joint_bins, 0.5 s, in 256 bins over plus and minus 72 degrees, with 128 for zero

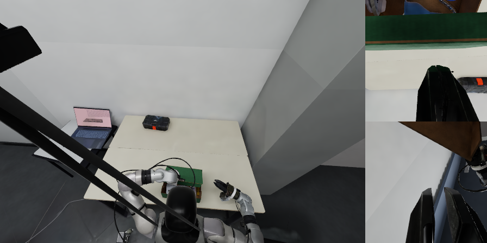R joints 12 -68 -4 -2 -93 7 -73, 230 -196 206, 45 87 18, -87 39 30, 14. L joints -136 62 -94 -25 -6 -17 -75, 247 43 239, 41 -3 -91, 10 99 1, 0. Camera -79 -15 1034, 69 4 -72, 5 -100 0

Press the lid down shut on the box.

134 123 126 130 135 132 130 43 123 128 122 128 127 127 131 0
